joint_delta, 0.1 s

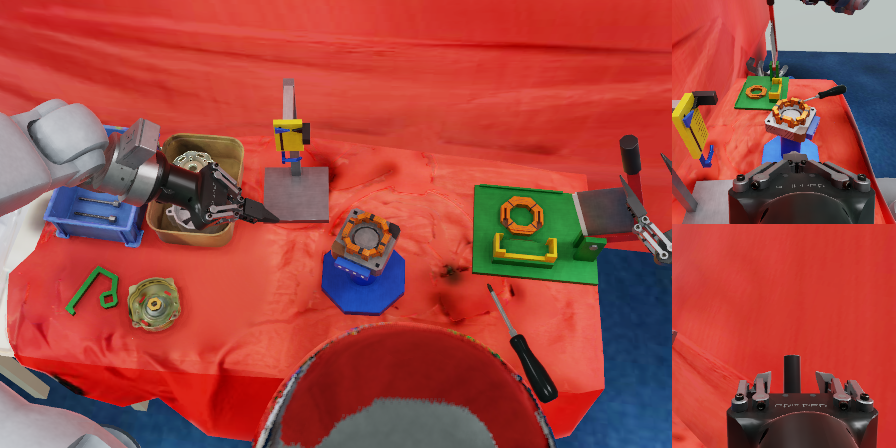R joints 12 2 -89 106 46 46 11, 503 -306 307, 83 53 14, 46 -81 36, 53. L joints 126 30 -53 -95 -73 -17 47, 440 165 191, 7 -82 -57, -100 -9 0, 0. Camera -33 21 1107, 46 5 -89, 12 -99 0

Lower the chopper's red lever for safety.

R495501495493507495500499
